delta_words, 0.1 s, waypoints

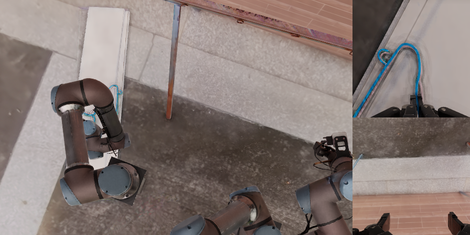R 529 1470 134, 16 89 43, -93 -1 37, 88. L -433 2452 297, 0 100 0, -92 0 -40, 4. Camera 2508, 0 99 16, 100 0 0

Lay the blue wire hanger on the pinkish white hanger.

L down 2 tipaway 0 close 4
